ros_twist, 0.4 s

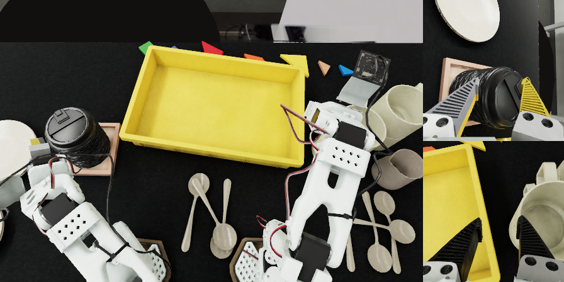R 222 -221 166, 65 -26 -72, -37 -93 0, 25. L 149 256 149, 58 57 -58, 71 -1 71, 33. Camera -14 -1 559, 42 -3 -91, -1 -100 3

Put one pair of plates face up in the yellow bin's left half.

right_twist: {linear: {x: 0.036, y: -0.071, z: -0.025}, angular: {x: 0.05, y: -0.02, z: -0.29}}
right_gripper: {position: 0.024}
left_twist: {linear: {x: -0.019, y: 0.131, z: -0.135}, angular: {x: -0.47, y: -0.81, z: 1.03}}
left_gripper: {position: 0.032}
